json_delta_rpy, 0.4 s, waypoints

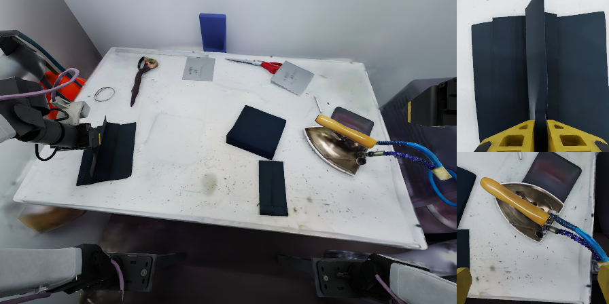R 273 -356 299, 44 -1 -90, -2 -100 1, 94. L 337 432 80, 39 6 -92, 14 -99 0, 8. Camera 63 12 552, 46 2 -89, 2 -100 -1

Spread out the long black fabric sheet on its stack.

{"right": {"position": {"x": -0.1, "y": 0.2, "z": 0.1}}, "left": {"position": {"x": -3.1, "y": 7.3, "z": 5.2}, "rotation": {"roll": -3.3, "pitch": -0.2, "yaw": 0.9}, "grip": 0.00}}
